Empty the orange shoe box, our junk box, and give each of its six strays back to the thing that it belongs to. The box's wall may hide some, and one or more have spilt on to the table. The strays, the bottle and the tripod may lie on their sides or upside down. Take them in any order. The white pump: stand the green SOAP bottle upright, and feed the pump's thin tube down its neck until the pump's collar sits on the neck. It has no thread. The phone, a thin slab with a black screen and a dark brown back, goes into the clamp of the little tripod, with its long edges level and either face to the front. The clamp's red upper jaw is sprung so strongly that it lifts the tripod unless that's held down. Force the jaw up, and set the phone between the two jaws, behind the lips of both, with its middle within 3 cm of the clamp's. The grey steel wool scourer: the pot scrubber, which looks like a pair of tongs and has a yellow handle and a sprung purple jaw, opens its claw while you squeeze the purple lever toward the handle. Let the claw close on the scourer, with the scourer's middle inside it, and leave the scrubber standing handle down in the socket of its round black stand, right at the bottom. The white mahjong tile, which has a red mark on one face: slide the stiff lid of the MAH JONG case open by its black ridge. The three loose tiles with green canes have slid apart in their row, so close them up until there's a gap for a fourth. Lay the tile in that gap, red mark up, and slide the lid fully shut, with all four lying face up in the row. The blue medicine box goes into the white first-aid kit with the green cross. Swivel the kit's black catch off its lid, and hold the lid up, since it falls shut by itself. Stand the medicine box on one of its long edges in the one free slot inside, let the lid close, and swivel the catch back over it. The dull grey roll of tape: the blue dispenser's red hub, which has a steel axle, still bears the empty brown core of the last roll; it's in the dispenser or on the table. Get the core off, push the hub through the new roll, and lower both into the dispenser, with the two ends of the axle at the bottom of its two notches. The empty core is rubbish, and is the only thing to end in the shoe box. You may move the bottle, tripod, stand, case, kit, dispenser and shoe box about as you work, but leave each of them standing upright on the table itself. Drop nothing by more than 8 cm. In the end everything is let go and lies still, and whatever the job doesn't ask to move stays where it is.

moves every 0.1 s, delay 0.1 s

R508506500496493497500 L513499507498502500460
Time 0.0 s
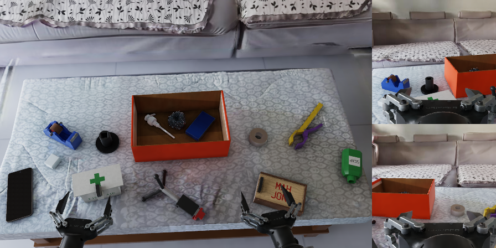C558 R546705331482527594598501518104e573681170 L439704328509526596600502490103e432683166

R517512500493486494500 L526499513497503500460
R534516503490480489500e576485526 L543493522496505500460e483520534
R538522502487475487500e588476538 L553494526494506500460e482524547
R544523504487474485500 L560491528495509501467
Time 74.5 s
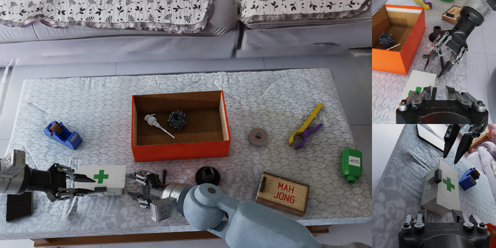C558 R457728341431559542492436576050e590680268 L439712333570569516522500403028e363633238

R499498501
R499498501
hold
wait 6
R512493500500498497526 L500504503499507501500
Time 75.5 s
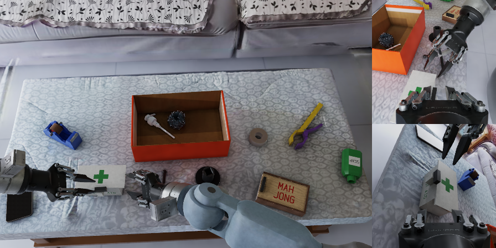C558 R456728342431559542492436576050e590680269 L439712333570569516522500403028e363633239

R525486501500496495526 L500508507499513501500
R541475505502496493519 L502517511500510500500
R547470504502495491505 L500525507500506501500
R550466503502494490500 L499529501499503501500
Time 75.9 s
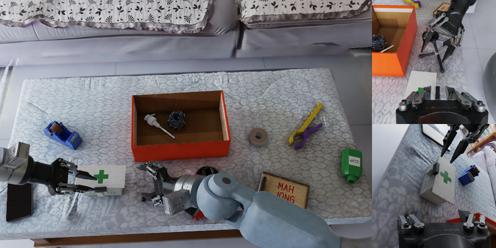C558 R468722342434565538482437575075e598673270 L439716336571570507509500400028e366637246

R549465503502494491500 L501528499
R551468503501494491500e529470495 L501520498
R551470503501494490500e526472494 L502510498
R554475505502494490500 L502504500500501500472
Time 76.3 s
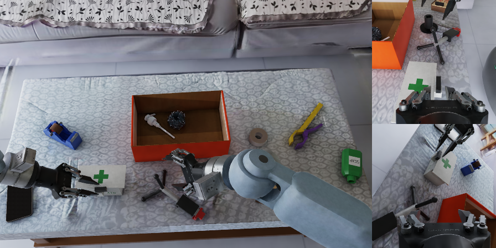C558 R489709343440573533467440572075e611660271 L439724336571570505508499400028e368640248

R556480505502493490500 L502503499500501500472
R560489505501494489500 L503505499499493500482
R560493506501494489500 L503507500499485500491
R561498505501494489500 L500506495499478500491
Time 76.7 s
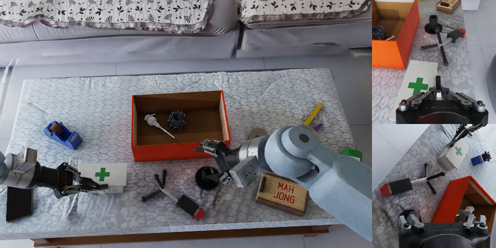C558 R511703345448580529450444566075e620648267 L440724338571570511516500401010e367639246

R562500506501495489500 L499506493499473500491
R563501505501495488500e513487483 L499506490499471501491
R563501505501495488500e511489484 L501506490498471501491
R562501504501495489500 L501506489498472501491e494493474
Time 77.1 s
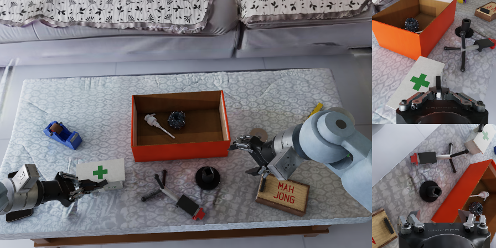C558 R535702347459587526435452560075e627641261 L439724339560569539554500416010e362635233

R562502504501494489500 L502506489498472500491e497497480
R563500505501494489500 L502506490498471500491
R563500505501495489500 L502506490498472500491
R563502504501495488500 L502506490498472500491
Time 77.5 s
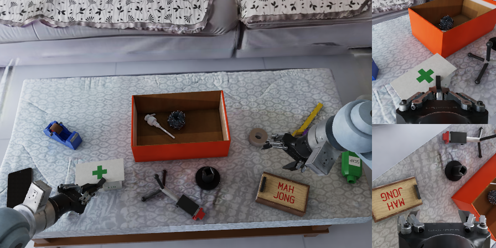C558 R559702349470592524423462551075e631635256 L438724339538569562585500448010e361634227

R562504503500495488500 L505506492498471500491
R561511503500495489500 L508506492498472499491
R561516503500495489500 L508505493499472499491
R559524500500495490500 L508504493499478499491e520545510
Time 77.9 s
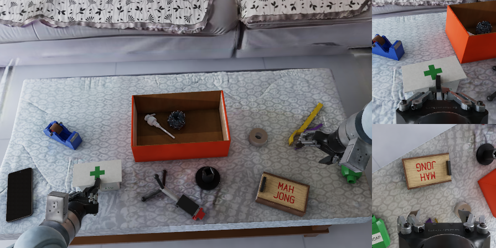C558 R583704352484596524413474543075e633632252 L436724338507569572599500490010e364644229

R556529499500495490500 L508502494498485499491e518536507
R556533498499495490500 L507502496498492498491
R554533498499495490500 L506502498
R557532499499496489500 L504502498500500499515
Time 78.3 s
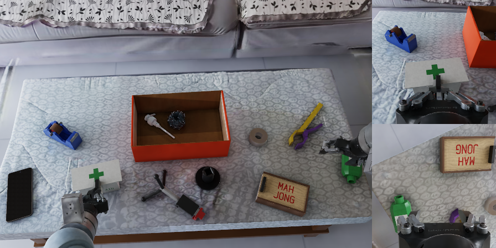C558 R604715353495597525407486534075e634629250 L437724336494570571600500509010e370656233

R557531499499495489500 L504502498500500499515
R546524499499496492500 L504502499500500499513
R535518498499498494500 L504501499
R518509499500499497500 L504502499
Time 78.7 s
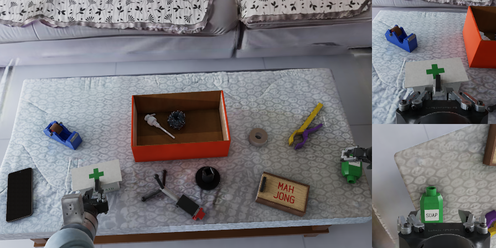C558 R623725354505597525404498527075e634621252 L437724336493570571600500510023e370656233

R506505498 L504502499
R502503498 L504502499
R503502498 L504502499
R503502498 L504502499
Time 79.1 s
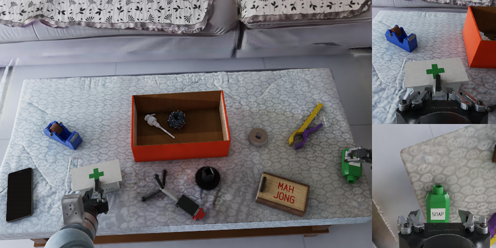C558 R626727355506596525404499527075e634621253 L438724336494570571600499510024e370656233

R502502498 L503501499
R502502498
R502502498
R502502498
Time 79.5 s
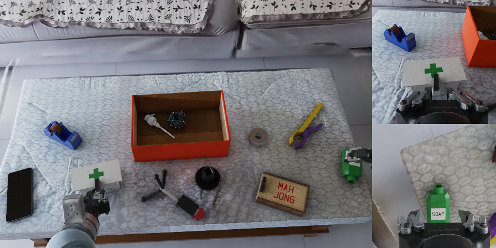C558 R626727355506597525404499527075e634621253 L438724336494570571600499509024e370656233

R502502498
R502502498
R502501498
R501501499
hold
R501514501 L501486502
R500527502 L501472503501500499500
R500531502 L508460518508500494500
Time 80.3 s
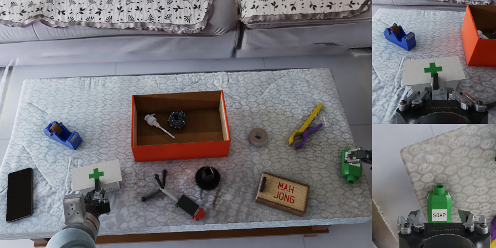C558 R626730355506596526404499527075e634622254 L439722336495571570600498509024e370656233

R502527504 L512459528514500490500
R503515504 L514463532515500488526
R502507500 L513467531514500488526
R501501501500499499460e499492504 L516478539509496488519e515524509
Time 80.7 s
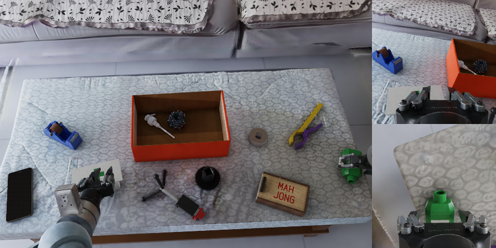C558 R627739356507597525404500527075e632624258 L446706347505557582598482507038e371657234

R499500501500499500460e499490505 L523488546503494486505e529539522
R499498501500500500460 L527495550496491487500
R501498502501500500460 L523497552491488490500
R500499502501500500460 L525495550488488491500
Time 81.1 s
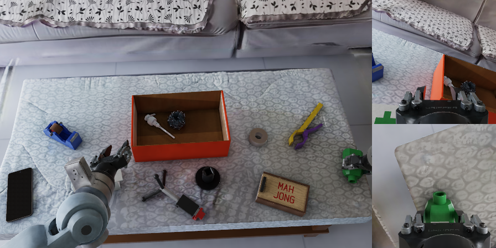C558 R627739356507597525403500526054e631622259 L456703364506556583592465517049e382668245

R499499501500500500460 L521495547487488493500
L518495544487488495500
Re499492504 L518497541486488496500
Re499490505 L516498539485487496500
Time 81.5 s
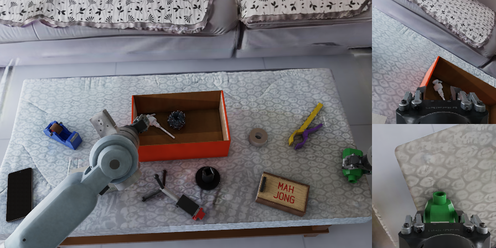C558 R627740356507597525404500526054e631622259 L465703380500571571584462538049e403674268

R500498502 L515499537485487497500
R499498502 L512510532485487498500
R499498502 L511520528484487498500
R499498502 L503541516485489498500e529477525
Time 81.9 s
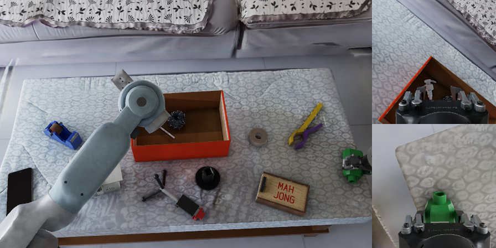C558 R627739356507597525403500526054e631620260 L473705393493584553574469559049e424668286

R499499502 L497554507487490498500e518484515
R499499502e499492504 L490551501491492501500
Re498491505 L496537500493495500500
R500498501 L498518501496498500500e505494505
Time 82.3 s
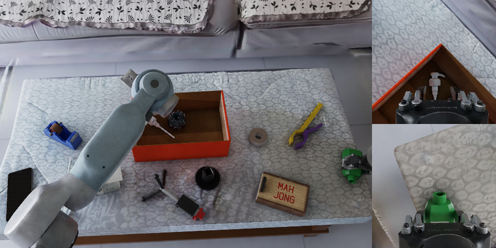C558 R627740356507597525403500526054e631619261 L473723396490592539566477572049e433663292

L497506501e498494504
L496498503
L494499502
L494500501
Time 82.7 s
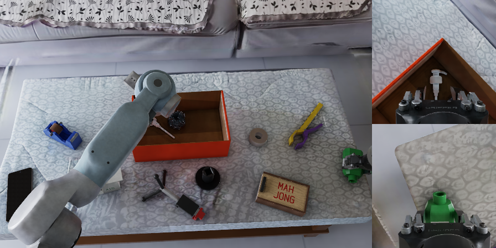C558 R627739356507597525403500526054e631618261 L474726396490593536565479573049e434661293

L494500501
L494500501
L494500501
L494500501
L496500501
L498500501
hold
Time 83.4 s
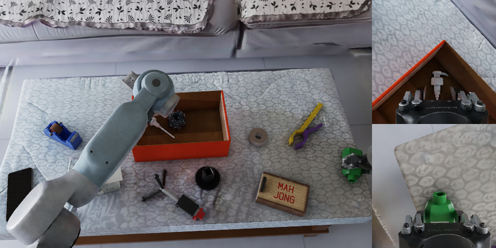C558 R626739356507597525403500526054e631618261 L473726396490593536565479573049e434661293

hold
L498512505
L496523509
L497530508500499501500
L501530508
L502520503e507495504
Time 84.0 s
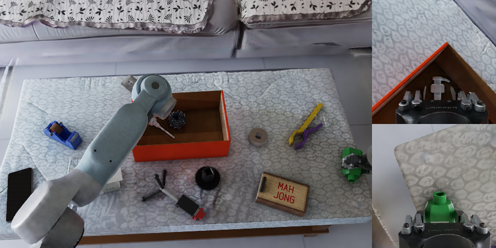C558 R626739356507597525403500526054e631618261 L471734400489592537564478573049e436661294

Re499495503 L501508499e501495503
Re499495503 L500498502500500500460
L498499501500500500460
L499500500500500500461
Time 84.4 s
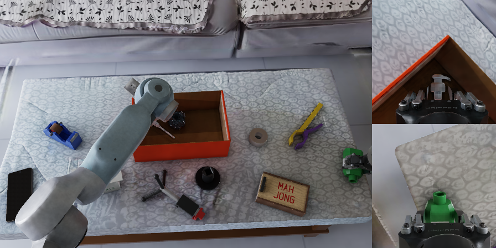C558 R627739356507597525404500526054e630617262 L472738400489592536564478574033e438660294

L499500500500500500473
L499500500500500500473
L499500500500500500473
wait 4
R500486500 L500486500
R500471500 L500471500
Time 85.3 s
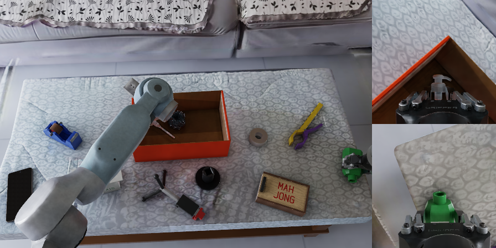C558 R626738356507597525403500526054e630616262 L471737400489593536564479574027e436660294

R484458501497507504490 L507453499508506497490
R467454502493513509490 L514443495515513495490
R455454506491514511490 L518443487520517494490e439510477
R455457505490516511490 L524442485523520494490e442508474
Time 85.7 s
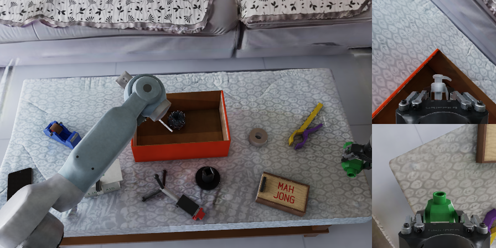C558 R618723354501599515408495539054e630612262 L473719399497587549570467563027e423662290

R457459504489517511490 L524444482523521494490
R459460504489518510490 L525445481522521493490
R455469503488519511490 L523445481523520493490
R450478502487520512490 L521446481523520493490
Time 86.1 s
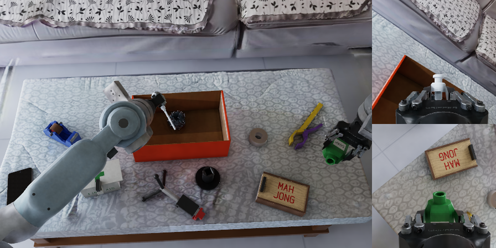C558 R597708354486599499423490563054e625607270 L482696394521566573580445526027e403664278

R448490501486522513490 L523457478523521493490e468507465
R446497501486522514490 L523465478524521493490e473508465
R445502499485522514490 L525483475523521493490
R444501500485522514490 L523491476524521494490
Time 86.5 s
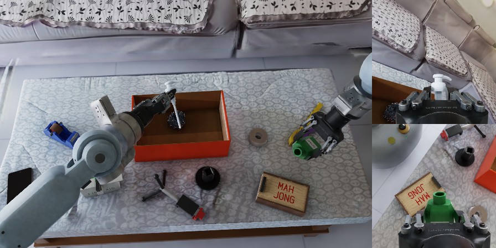C558 R574703353464592487449493586054e619607279 L492678387550533580575437480027e391666265

R443501500485522514490 L524502475523520494490
R443501500485522514490 L522507477522520494490
R442501500485522514490 L517510482517515495490
R441501499485521514490 L511509490512510497490e510512499
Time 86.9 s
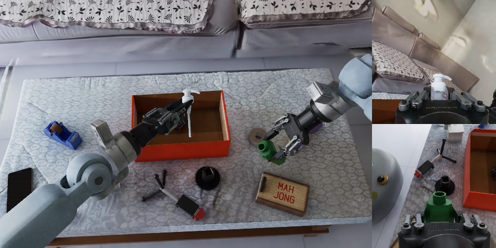C558 R549703352441579483480506598054e616613284 L502675377574502568558446439027e387668258

R439501497485521515490 L510505494506506498490
R439501497485521515490 L504502501
R440501496485521515490 L502499502
R441500496485521515490 L504498500
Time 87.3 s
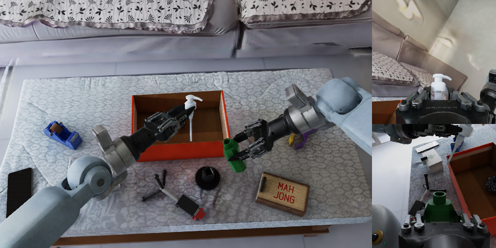C558 R524703353422562490510527596054e615621284 L504677375578496562552450431027e389670257

R441503494485521515490e504534489 L504498500
R441506494485521515490e502538489 L504498500
R464516493489514511490 L504498500
R486525493494506506490 L504498500
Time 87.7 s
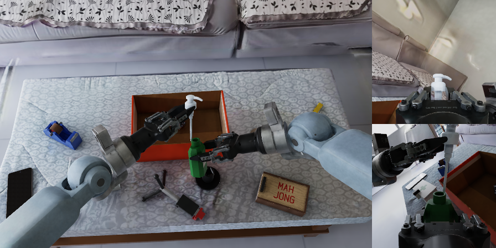C558 R502705352411544505530550581054e616632281 L504677375578495562552450431027e389670257

R499517500498503502490 L502498500
R501506502
R500498502
R500498502
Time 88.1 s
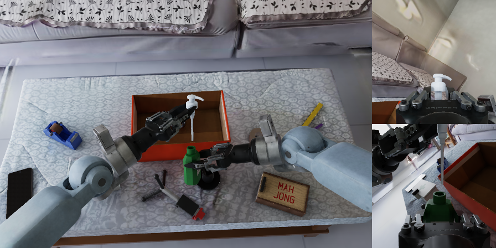C558 R500710350410542507531554578054e615636280 L505677375578495562552450431027e390670257

R500498501
R500498501
R500498501
R500498501
R500498501
R500498501
R500498501
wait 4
L499502498
L497503497
L496510492499500500490
L496515489
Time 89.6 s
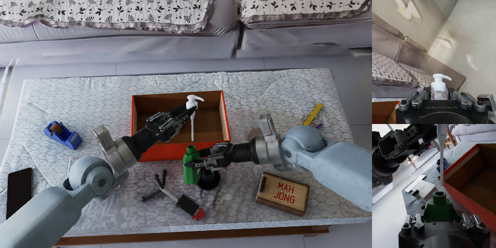C558 R500710351409542507531554578054e615636280 L505677374578494562551450430027e389671257

L496521486
L497523484
L498525484
L498524484
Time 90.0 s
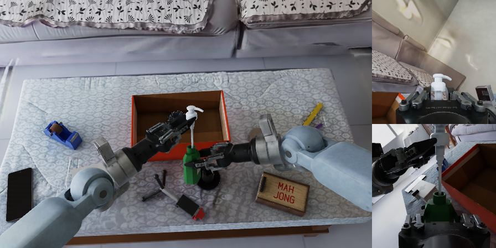C558 R500710351409542507531554578054e615636280 L504683369578494562551449431027e389672253

L498521487
L497517490
L496510495
L496507497e500503494
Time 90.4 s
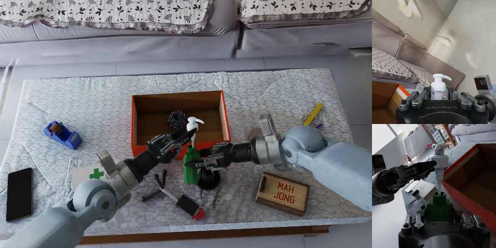C558 R500710351409542507531554578054e615636280 L505689365578494562551449431027e389674251

L497505499e500502495
L498503500
L499502499
L500502499
